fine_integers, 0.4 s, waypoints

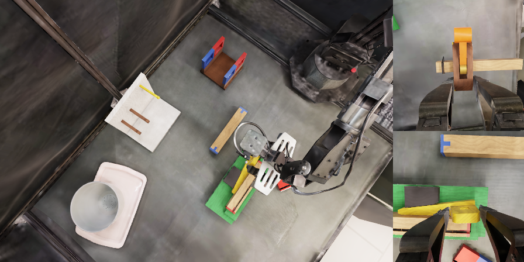R 6 -100 79, 35 8 -93, 13 -99 -4, 37. L -180 153 126, 0 -6 -100, -99 15 -1, 24. Camera 97 35 766, 12 -14 -98, -77 -64 0
602,-10038,7857,-30250,-1857,-5538,3678,-17992,15350,12597,20297,-23534,711,2368

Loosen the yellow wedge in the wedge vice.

886,-11408,7660,-30538,-1813,-5586,0,-17989,15354,12593,20297,-23535,710,0
